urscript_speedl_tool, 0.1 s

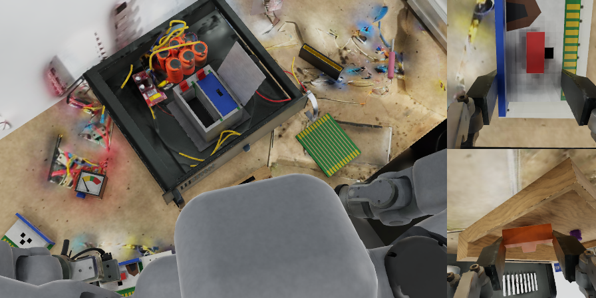R 115 1265 248, -74 66 11, -15 1 -99, 48. L -247 1241 73, 25 97 6, 23 0 -97, 55. Camera 1293, 0 96 28, 100 0 0

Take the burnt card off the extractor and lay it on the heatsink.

speedl(in_tool([0.012, -0.008, 0.018, 0.00, 0.00, 0.00]), a=5) # right
rq_move(248) # right
speedl(in_tool([0.000, 0.000, 0.000, 0.00, 0.00, 0.00]), a=5) # left
rq_move(213) # left
